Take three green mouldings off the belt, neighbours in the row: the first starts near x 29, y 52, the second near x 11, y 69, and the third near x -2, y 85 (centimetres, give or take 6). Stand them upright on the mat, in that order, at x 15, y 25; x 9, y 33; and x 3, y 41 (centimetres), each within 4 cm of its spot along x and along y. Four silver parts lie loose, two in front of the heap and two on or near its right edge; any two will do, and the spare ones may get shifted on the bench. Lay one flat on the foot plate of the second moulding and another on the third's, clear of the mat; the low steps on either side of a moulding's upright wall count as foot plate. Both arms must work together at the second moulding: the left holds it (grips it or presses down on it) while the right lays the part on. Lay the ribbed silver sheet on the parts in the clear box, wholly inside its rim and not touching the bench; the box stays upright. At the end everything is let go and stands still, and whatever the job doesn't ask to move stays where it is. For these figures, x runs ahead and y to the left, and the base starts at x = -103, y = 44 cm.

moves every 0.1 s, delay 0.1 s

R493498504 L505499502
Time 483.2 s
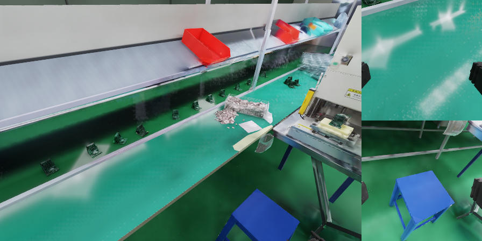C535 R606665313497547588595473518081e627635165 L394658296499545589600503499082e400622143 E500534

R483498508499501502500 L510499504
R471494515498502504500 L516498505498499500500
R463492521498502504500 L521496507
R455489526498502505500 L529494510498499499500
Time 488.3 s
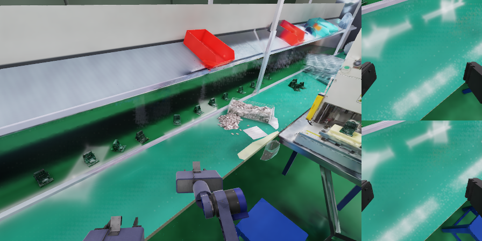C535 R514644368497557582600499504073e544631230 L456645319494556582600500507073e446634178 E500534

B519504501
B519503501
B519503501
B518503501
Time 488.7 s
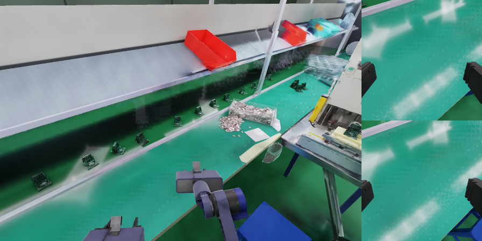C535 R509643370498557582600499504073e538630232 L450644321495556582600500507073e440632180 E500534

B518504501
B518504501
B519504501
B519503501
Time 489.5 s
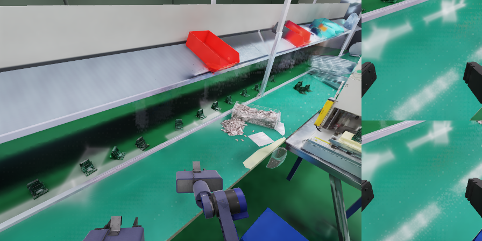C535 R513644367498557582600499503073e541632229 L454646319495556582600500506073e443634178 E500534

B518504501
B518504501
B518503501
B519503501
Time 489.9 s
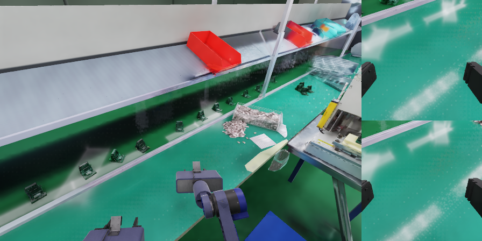C535 R515644369498557582600499504073e544631231 L456645321494556582600500507073e445634180 E500534

B519503501
B519503501
B519504501
B519504501
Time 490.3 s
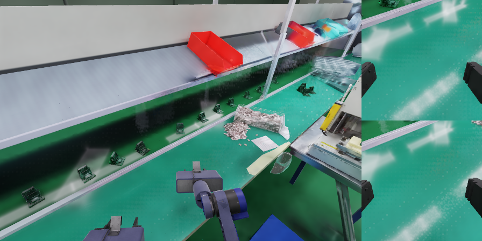C535 R515643371496557582600499505073e546630233 L457644321493556582600500509073e449633180 E500534

B519504501
B519503501
B518503501
B518503501
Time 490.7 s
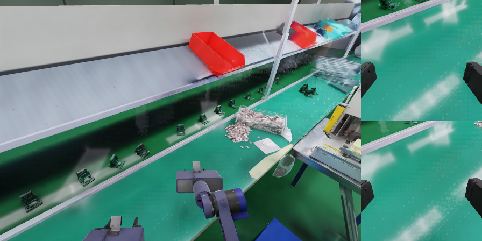C535 R513645369497557582600499504073e543632231 L454646320494556582600500507073e444635179 E500534

B518503501
B519504500
B519504500
B519504501
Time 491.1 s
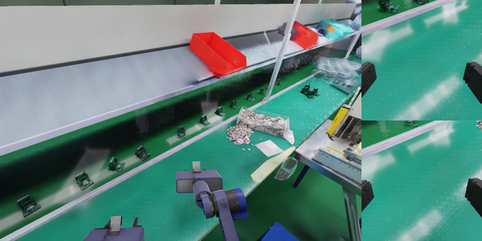C534 R516642368498557582600499504073e545629230 L457643320495556582600500507073e446632179 E500534

B519503501
B519503501
B518503501
B518503501
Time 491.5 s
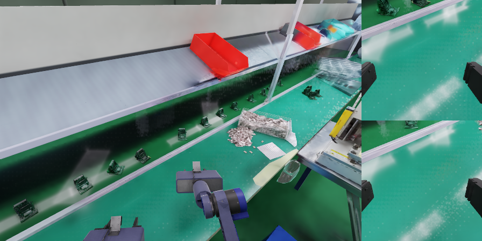C534 R514642369499557582600499502073e541629230 L454643321496556582600500505073e442632180 E500534

B518504501
B519504501
B519504501
B519503501
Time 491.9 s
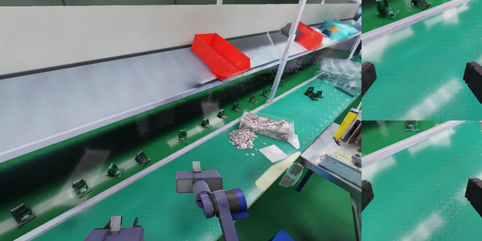C534 R514643368498557582600499503073e542630230 L455644320495556582600500506073e444632179 E500534

B519503501
B519503501
B519503501
B519504501
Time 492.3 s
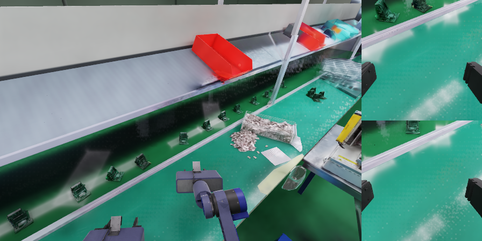C535 R518645364498557582600499503073e545632226 L458646316495556582600500506073e446635175 E500534

B519504501
B518504501
B518503501
B518503501
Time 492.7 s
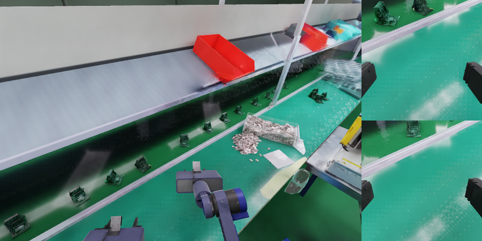C534 R513643369498557582600499503073e541630231 L454644320495556582600500506073e443633179 E500534

B519503501
B519503501
B519504501
B519504501
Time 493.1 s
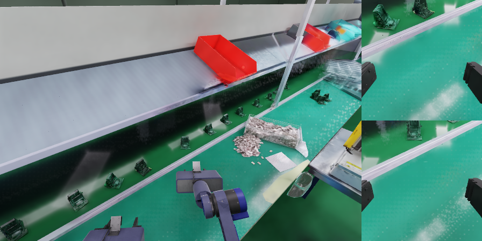C534 R511639369497557582600499505073e541626232 L452640320494556582600500508073e443628179 E500534

B519504501
B519503501
B519503501
B518503501
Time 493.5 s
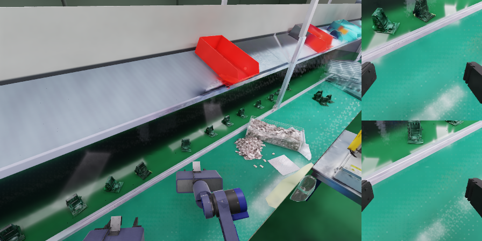C535 R517644365499557582600499502073e545632226 L458646317496556582600500505073e446634176 E500534

B518503500
B518503501
B519504501
B519504501
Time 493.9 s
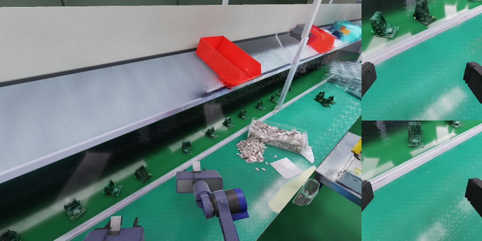C535 R514644367498557582600499503073e542631229 L454645318495556582600500506073e443634178 E500534

B519504501
B519503501
B519503501
B519503501
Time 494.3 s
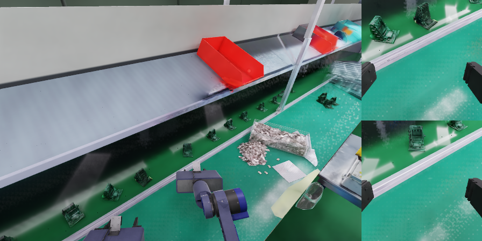C535 R513644368498557582600499503073e541631230 L454645320495556582600500506073e442634179 E500534

B518503501
B518504501
B518504501
B519504501
